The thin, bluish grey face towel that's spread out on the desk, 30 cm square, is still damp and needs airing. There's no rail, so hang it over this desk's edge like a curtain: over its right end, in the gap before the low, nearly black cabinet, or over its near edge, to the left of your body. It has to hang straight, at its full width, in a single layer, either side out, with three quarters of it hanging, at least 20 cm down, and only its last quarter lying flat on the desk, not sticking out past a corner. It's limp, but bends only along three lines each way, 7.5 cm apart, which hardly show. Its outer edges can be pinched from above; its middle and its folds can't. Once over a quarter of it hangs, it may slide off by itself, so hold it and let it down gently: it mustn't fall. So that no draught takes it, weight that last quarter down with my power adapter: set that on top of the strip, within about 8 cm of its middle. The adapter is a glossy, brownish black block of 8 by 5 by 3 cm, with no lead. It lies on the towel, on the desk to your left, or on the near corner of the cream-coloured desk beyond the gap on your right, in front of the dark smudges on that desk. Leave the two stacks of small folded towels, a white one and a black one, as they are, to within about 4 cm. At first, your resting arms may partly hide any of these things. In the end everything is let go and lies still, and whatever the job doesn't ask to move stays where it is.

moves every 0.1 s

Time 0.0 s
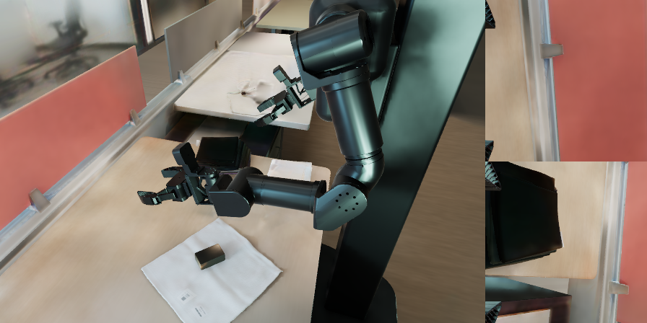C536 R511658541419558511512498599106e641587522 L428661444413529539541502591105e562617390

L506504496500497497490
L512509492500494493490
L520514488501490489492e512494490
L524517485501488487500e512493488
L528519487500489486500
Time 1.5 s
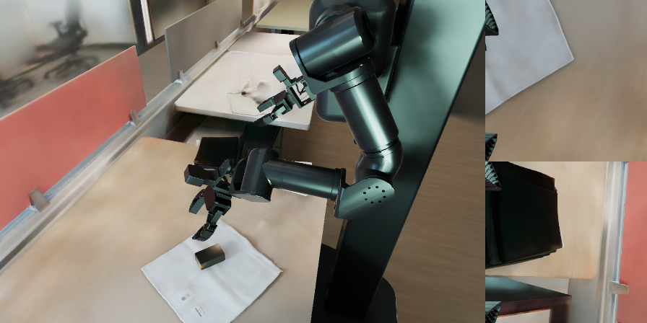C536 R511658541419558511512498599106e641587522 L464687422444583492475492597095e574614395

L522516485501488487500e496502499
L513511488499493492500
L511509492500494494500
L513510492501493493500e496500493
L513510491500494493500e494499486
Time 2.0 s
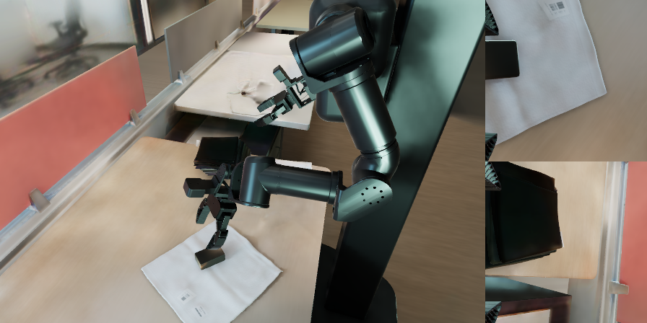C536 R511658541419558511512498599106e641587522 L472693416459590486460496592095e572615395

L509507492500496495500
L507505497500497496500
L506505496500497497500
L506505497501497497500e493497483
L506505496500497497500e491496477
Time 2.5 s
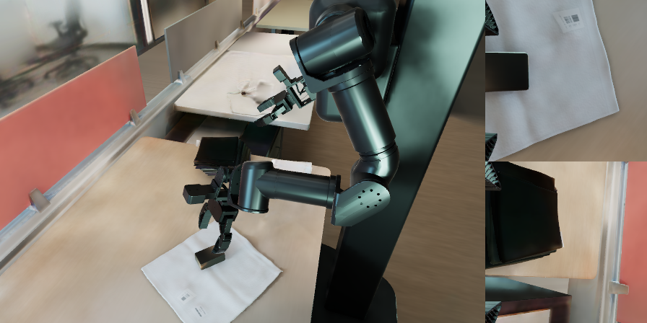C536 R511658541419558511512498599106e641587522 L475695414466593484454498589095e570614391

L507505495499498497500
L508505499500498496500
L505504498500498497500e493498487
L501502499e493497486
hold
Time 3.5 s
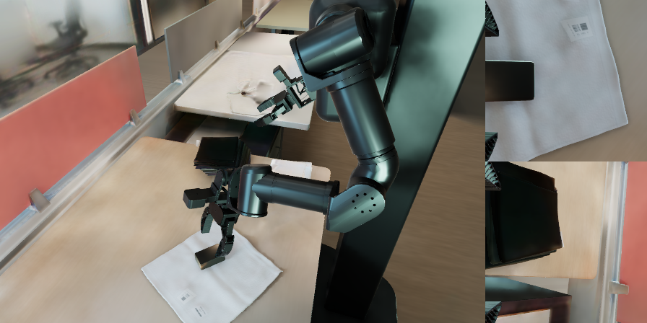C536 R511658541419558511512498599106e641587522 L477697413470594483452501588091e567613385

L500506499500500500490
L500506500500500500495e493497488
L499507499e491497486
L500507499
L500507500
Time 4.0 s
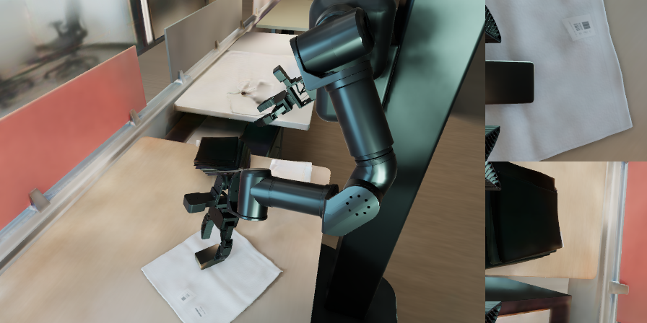C536 R511658541419558511512498599106e641587522 L477700412470594483452501588084e565613382

L498507499
L498506499
L498506500e493499493
L498506500e492499493
L498506499
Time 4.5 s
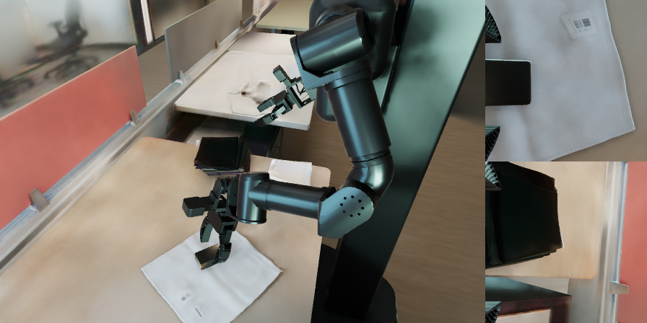C536 R511658541419558511512498599106e641587522 L476704412470594483452501588084e562613380

L498506500
L498507499
L498506499
L499503500
hold
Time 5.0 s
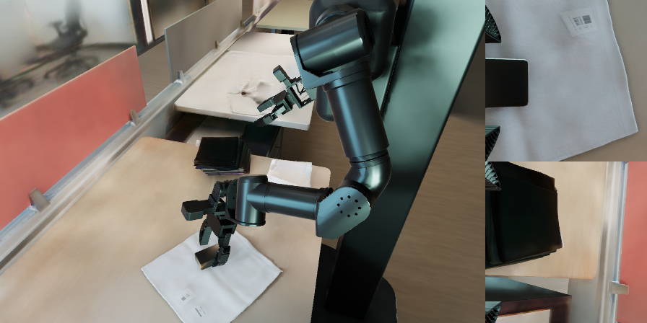C536 R511658541419558511512498599106e641587522 L476706411470594483452501588084e561613381

hold
hold
L500500501500499500460
L500500500500499500460
L500500500500500500460
L500500499500500500460
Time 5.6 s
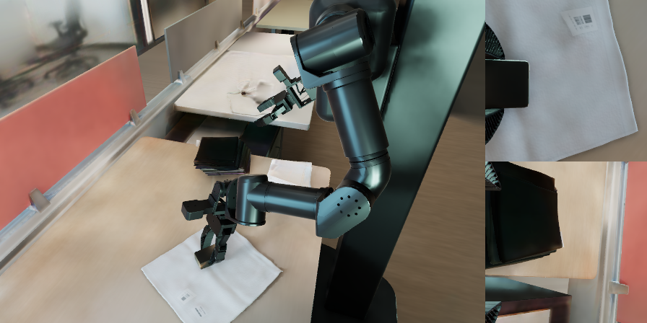C536 R511658541419558511512498599106e641587522 L476706412470594483451501587050e561613381

L500500499500500500460
L500500500500500500460
L500500500500500500460
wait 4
L500493500
L500485500
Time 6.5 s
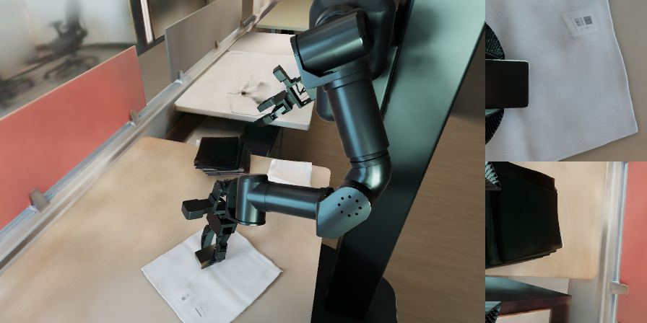C536 R511658541419558511512498599106e641587522 L476704412471594483451501587050e561613381

L491477503500497501490
L483474507500494501490
L473483514501491501490
L469493516501490501490e475512519
L478498511500493501490e479507510
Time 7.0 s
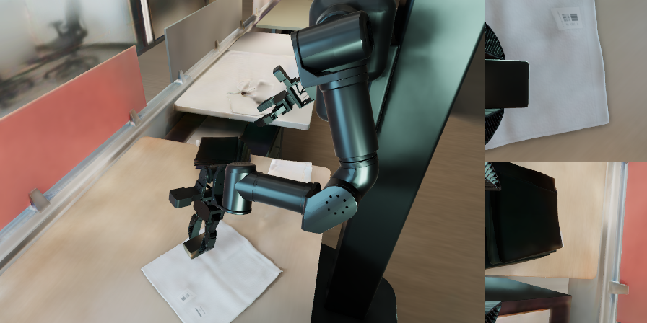C536 R511658541419558511512498599106e641587522 L467697415473594479441501580050e556616387

L483502509500496501490
L485507508500495500490
L485506508500495500490
L487504507500496500490
L491503505500497500490e487500500
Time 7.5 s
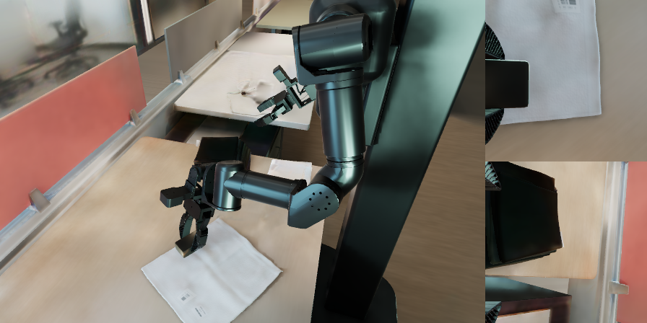C536 R511658541419558511512498599106e641587522 L460700418475594477435501576050e549619392

L493503505500497501490e488499497
L493503503
L493503504500499500490
L492502503500498500490
L493502504501497500490
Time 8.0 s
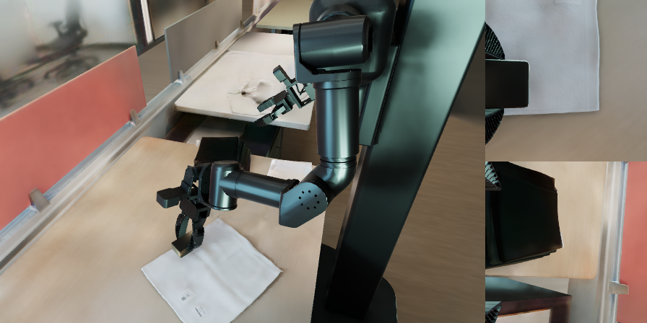C536 R511658541419558511512498599106e641587522 L457702420475594476432501573050e545619392

L495502503e491499498
L497500502e493499495
L498499500
hold
hold
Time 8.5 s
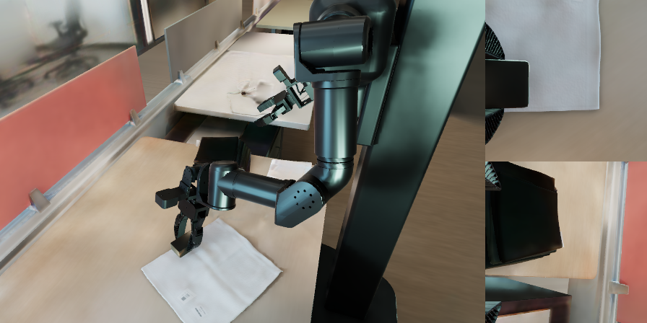C536 R511658541419558511512498599106e641587522 L457702420476594476431501572050e543619392

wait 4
L500503500
L500506500
L501506500
L501506501
L500507501
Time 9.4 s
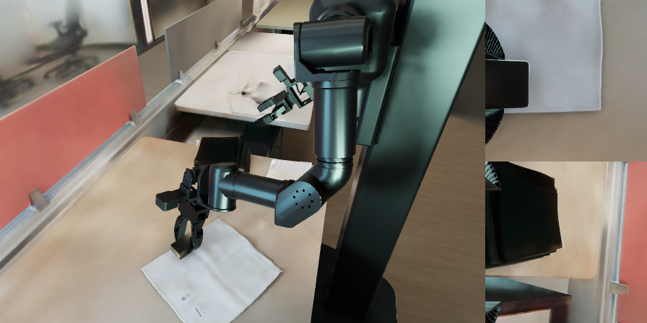C536 R511658541419558511512498599106e641587522 L457705420476594476431501572050e542619392

L500506501e494498496
L500506501e494498495
L499507500
L500506501
L500500500
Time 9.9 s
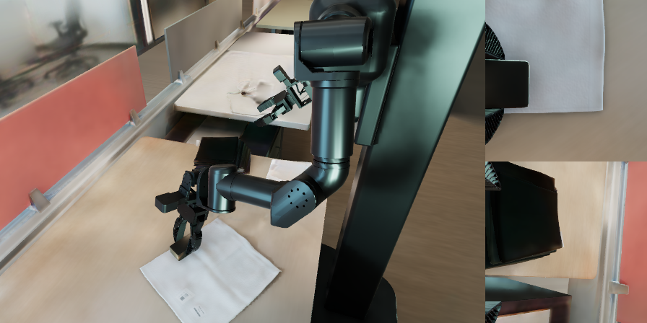C536 R511658541419558511512498599106e641587522 L455706420475594476431500572050e540618391

L500500500
hold
hold
L501501500500500500520
L501501500500500500520
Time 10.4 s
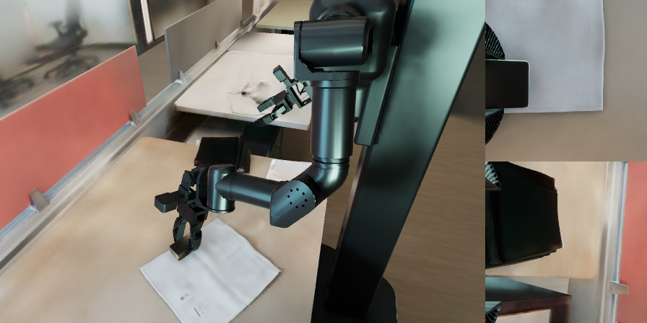C536 R511658541419558511512498599106e641587522 L455706420475594476431500572055e540618391

L501501500500500500519
L501501500500500500509
hold
hold
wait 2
L506499505
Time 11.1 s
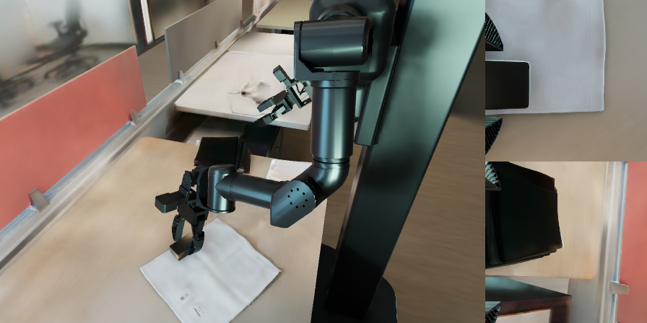C536 R511658541419558511512498599106e641587522 L456706420475594476431500572069e541618392

L511497511
L520495520
L522495522
L517497517
L510498516
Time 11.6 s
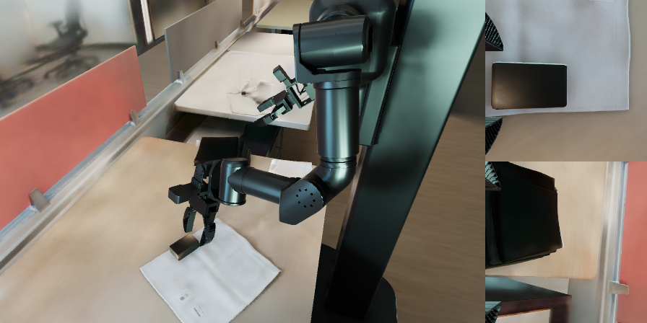C536 R511658541419558511512498599106e641587522 L464705428475594476431501572069e546619394

L506498517e496500502
L506498518e494500501
L503498513
L503499509
L501499508
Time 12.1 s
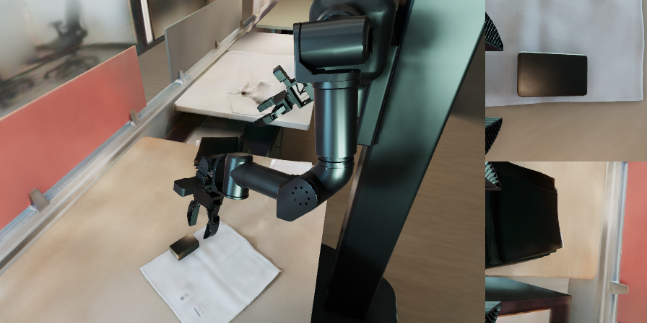C536 R511658541419558511512498599106e641587522 L466704434475594476431500572069e545620395

L499500507
L499500509e491500500
L499500508e490499499
L498500507
L499500506
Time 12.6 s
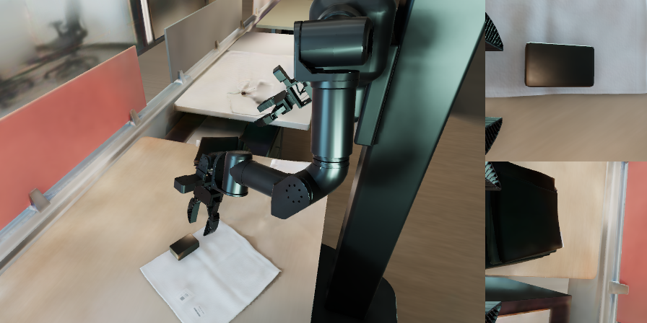C536 R511658541419558511512498599106e641587522 L466704438475594476431500572069e542620396

L499499503
hold
hold
hold
L498500501499500500466
L496502502499500500466
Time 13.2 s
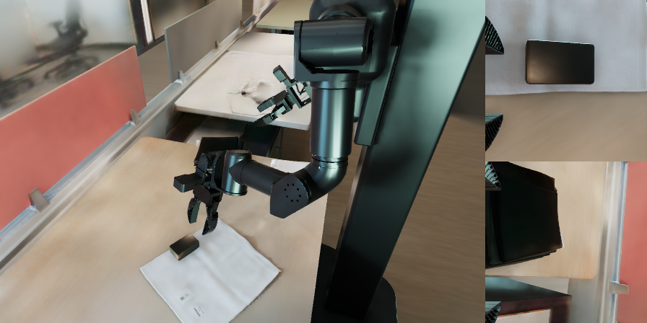C536 R511658541419558511512498599106e641587522 L465704438475594476431501572062e542620397

L497503502500500500474
L497504502500500500490
L499506501e492499497
L499507501e492499496
L499504499
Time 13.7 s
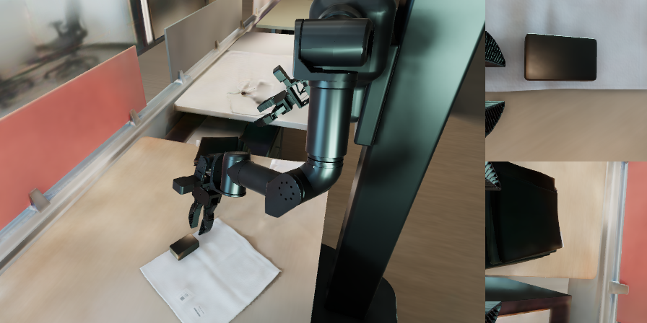C536 R511658541419558511512498599106e641587522 L464707439476594475431501572036e539620397

L500504501
L500506500
L500505501
L500505501
L500507501e493499497
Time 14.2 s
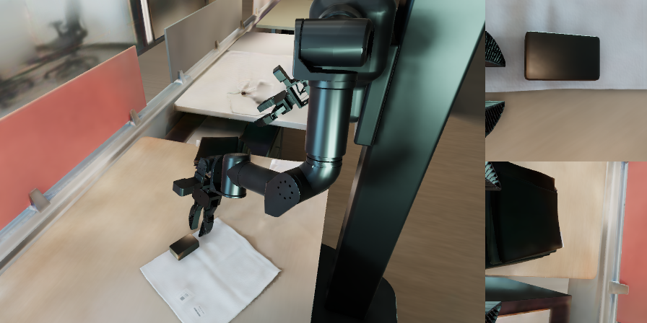C536 R511658541419558511512498599106e641587522 L464709439476594475430501572036e538620398

L500500500
L500500500500500500500
L501500500
L501500500
L501499500
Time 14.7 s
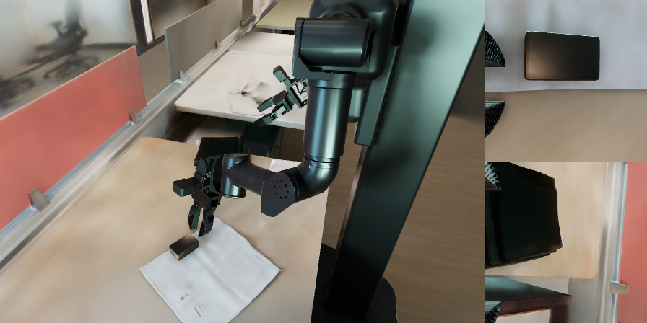C536 R511658541419558511512498599106e641587522 L464709439475594475430501572036e536619397

hold
hold
hold
hold
L501500500500500500463
L501500500500500500463
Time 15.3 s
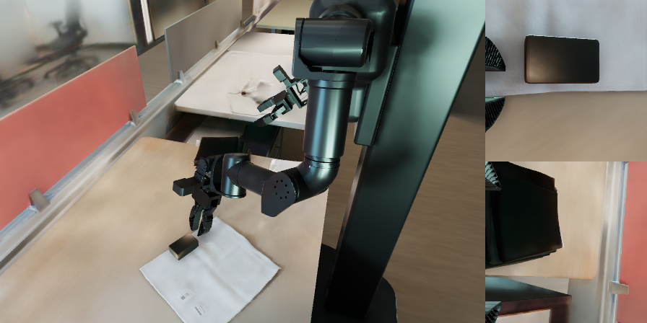C536 R511658541419558511512498599106e641587522 L464708439475594475430501572018e537619397

L501500501500500500473
L502502498500500499491
L502501499500500499491
L501501499500500500491
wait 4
L505499490500496500491
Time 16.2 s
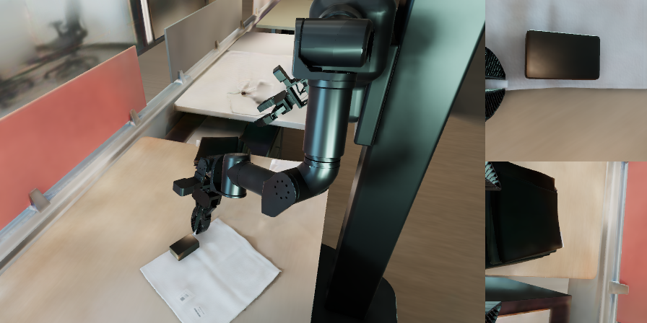C536 R511658541419558511512498599106e641587522 L464708438475594475429500571009e537619396

L510498480500492499491
L514499471500488499491
L515499468500487500491
L514499471500488500491
L514499471500489500491
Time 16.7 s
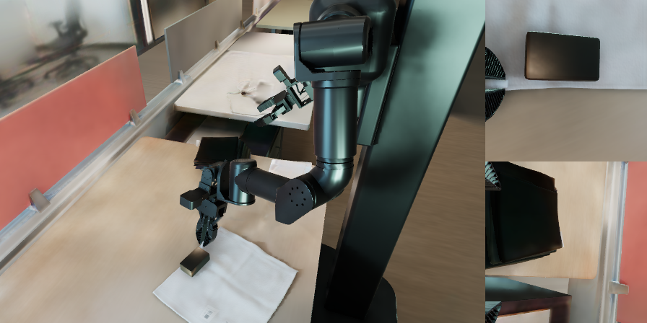C536 R511658541419558511512498599106e641587522 L471708425482594471417501556009e545618391

L515499469500488500491
L514499472500489500491
L514499472500490500491
L516499470500490500491
L515499472500491500491
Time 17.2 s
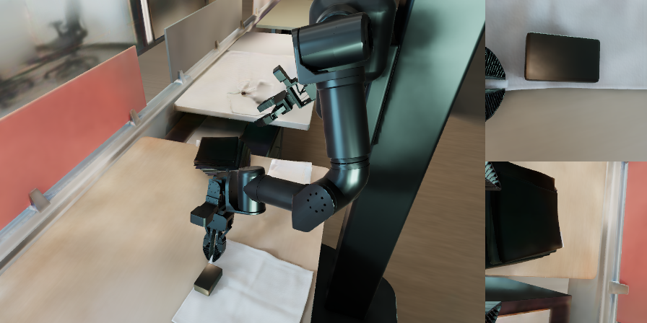C536 R511658541419558511512498599106e641587522 L479708410488594468408501539009e552616386

L516499473500492501491
L518499471500492501491
L518499474500493500491
L519499475500495500491
L521499474500497500491
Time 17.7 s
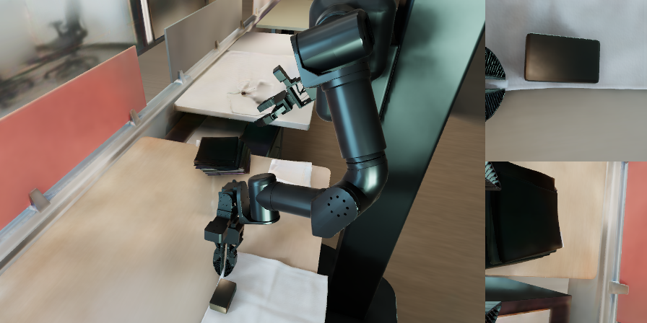C536 R511658541419558511512498599106e641587522 L487708398491594467404501529009e560613380

L520499476499497500491
L522499479
L526499480
L525499480
L527499483
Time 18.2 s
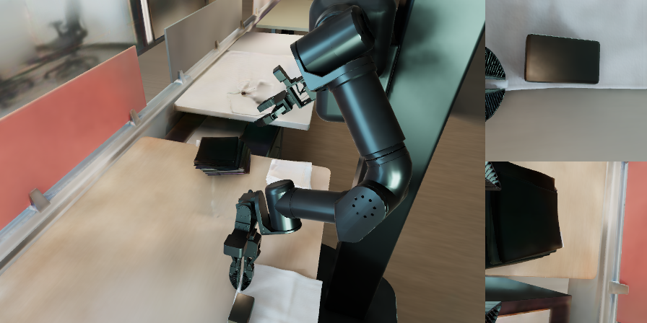C536 R511658541419558511512498599106e641587522 L501708386492594466404501527009e570606373

L531499486
L530500489
L530499490
L532499490
L530499491
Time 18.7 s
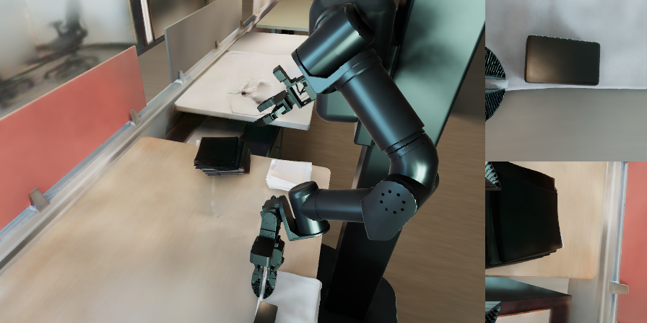C536 R511658541419558511512498599106e641587522 L516708381492594466404501527009e580598369

L527499492
L525499493
L523500494
L517500496
L512499497
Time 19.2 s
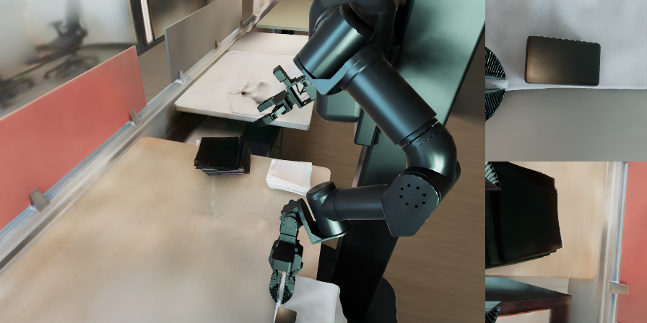C536 R511658541419558511512498599106e641587522 L527708377492594466404501527009e586592367

L510499498
L507499499
L506499499
L505499499
L504499499
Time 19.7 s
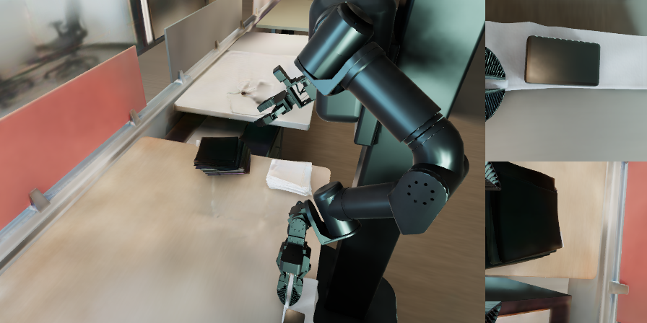C536 R511658541419558511512498599106e641587522 L532708376492594466404502527009e588590367

L504499499
L503499500e507497504
Le505499504
L498499501
L497499501
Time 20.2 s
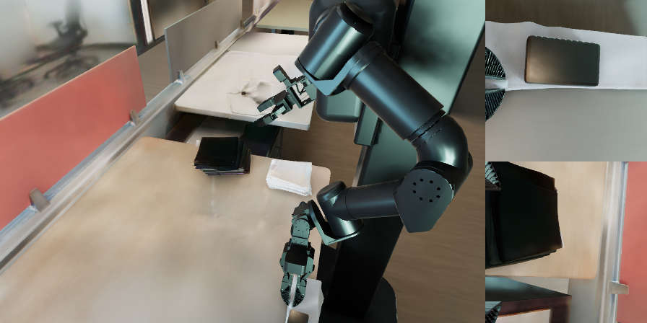C536 R511658541419558511512498599106e641587522 L534708375492594466404502527009e590589368

L497499501
L496499501
L496499501
L497500501
L498500501
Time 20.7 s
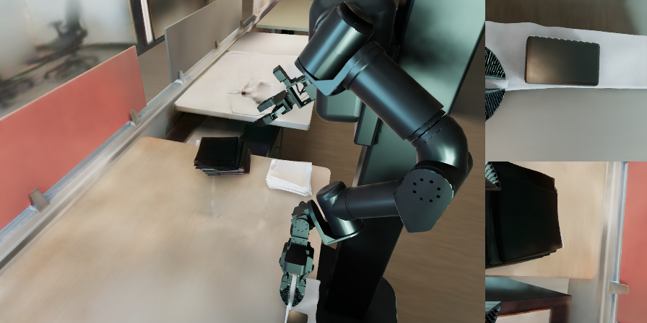C536 R511658541419558511512498599106e641587522 L533708376492594466404501527009e590589368

hold
hold
hold
hold
hold
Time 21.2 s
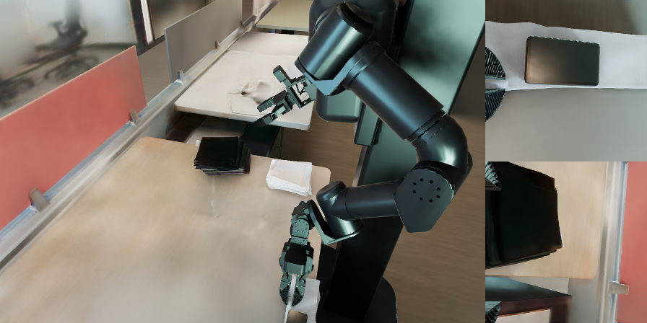C536 R511658541419558511512498599106e641587522 L533708376492594466404501527009e590589368

hold
hold
hold
hold
hold
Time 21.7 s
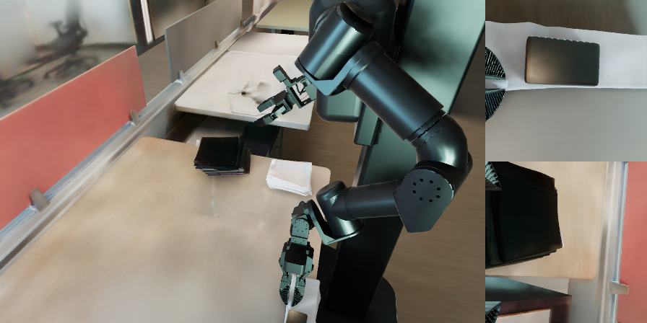C536 R511658541419558511512498599106e641587522 L533708376492594466404501527009e590589368

hold
hold
hold
hold
hold
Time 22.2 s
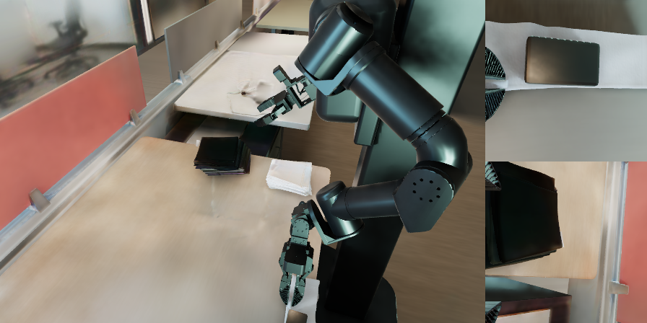C536 R511658541419558511512498599106e641587522 L533708376492594466404501527009e590589368

hold
hold
hold
hold
hold
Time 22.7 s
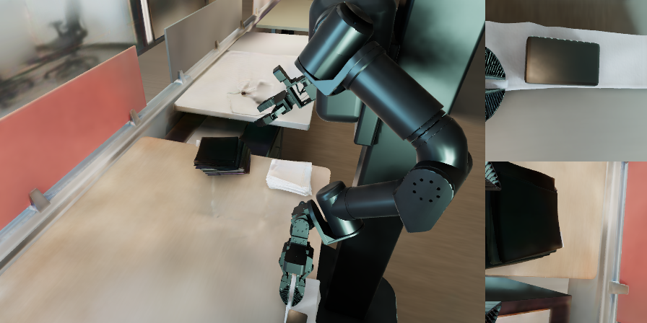C536 R511658541419558511512498599106e641587522 L533708376492594466404501527009e590589368

hold
hold
hold
hold
hold
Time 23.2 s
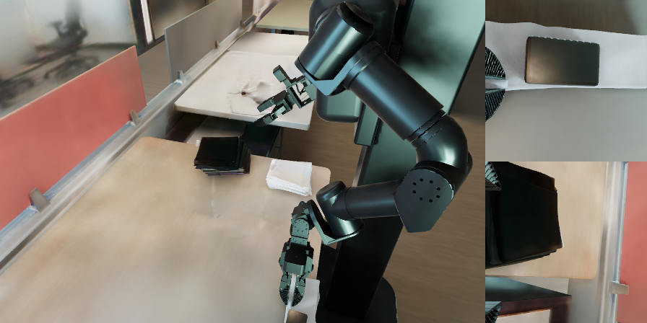C536 R511658541419558511512498599106e641587522 L533708376492594466404501527009e590589368

hold
hold
hold
hold
hold
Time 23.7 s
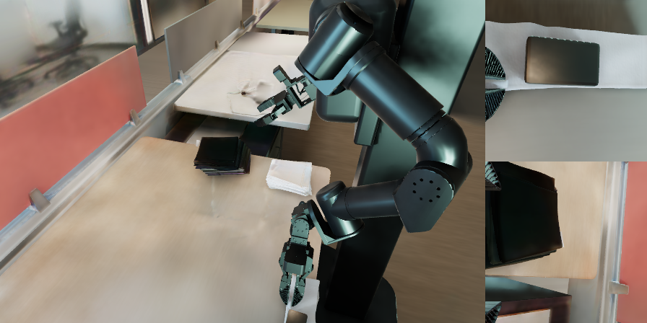C536 R511658541419558511512498599106e641587522 L533708376492594466404501527009e590589368

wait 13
L500500500500500500516
L500499500500500500516
L501488504500500500514
L503477508500500500506
L509463511501500502500
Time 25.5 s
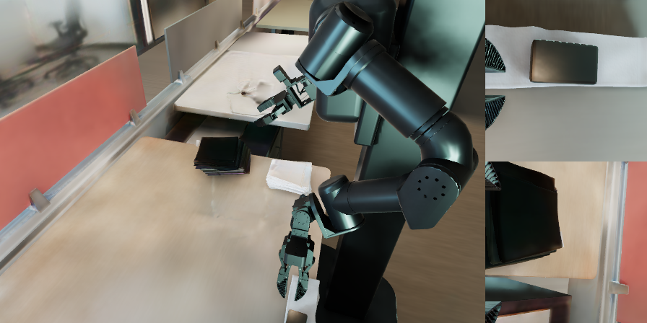C536 R511658541419558511512498599106e641587522 L533701378491594466404500527024e592584367

L514453513502500504500
L528457506504500510500
L537465499505500515500
L550472492504500514500
L548474491505500514500
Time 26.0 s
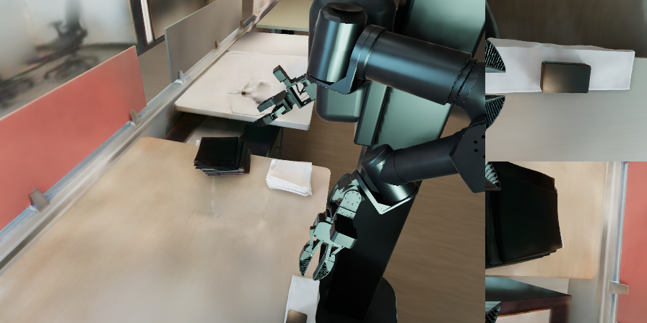C536 R511658541419558511512498599106e641587522 L546682380466591475408473527024e604560366

L541480491504500511500
L533485491502500508500
L518493495500500504500
L510499496
L502500498
